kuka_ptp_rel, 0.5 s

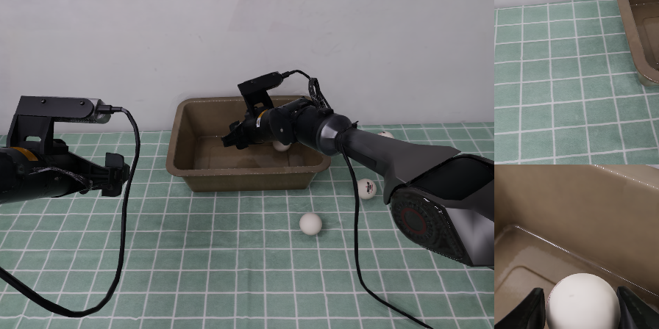R joints 31 147 -122 -1 21 1, 576 40 66, 64 38 -67, 50 -86 0, 39. L joints -4 75 -43 -12 18 11, 355 258 191, 70 -8 -71, -11 -99 1, 99. Camera 10 22 557, 69 2 -72, 0 -100 -3

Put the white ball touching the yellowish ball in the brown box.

R: PTP_REL {A1 0.15, A2 2.43, A3 -0.93, A4 -0.24, A5 -1.57, A6 0.54}
R: GRIP(51.1)
L: GRIP(100.4)
